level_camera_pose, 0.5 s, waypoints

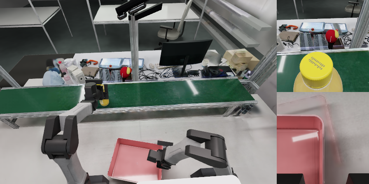R 140 934 205, 8 94 33, 99 -2 -17, 19. L -261 684 598, 0 40 92, 100 0 0, 74. Camera 1013, -1 75 67, 100 1 0
R535733301508594533599498483019 L435671400500540592600500500074

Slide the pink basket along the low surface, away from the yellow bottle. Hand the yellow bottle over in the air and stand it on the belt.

R535734301507594533599498483022 L434667402499536593600500501074
